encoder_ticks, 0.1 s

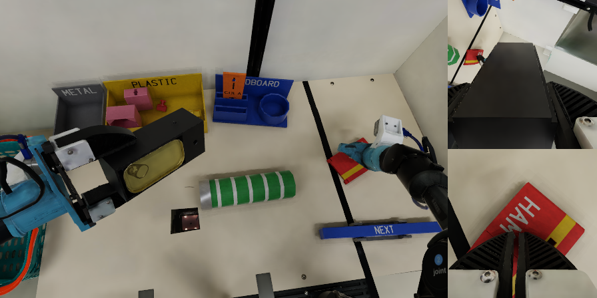R joints -27 96 -52 3 22 -3, 353 -461 40, 42 -21 -88, -45 -89 0, 4. L joints -4 65 -55 -76 60 -22, 279 73 338, 46 -86 -24, 40 -4 92, 67. Camera 114 -36 706, 41 -7 -91, -13 -99 2
1741,3143,1459,2078,2294,2015,4,2005,2783,1420,1179,2727,1796,67

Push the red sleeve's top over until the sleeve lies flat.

1730,3183,1471,2095,2243,1997,3,2005,2783,1420,1179,2727,1796,26
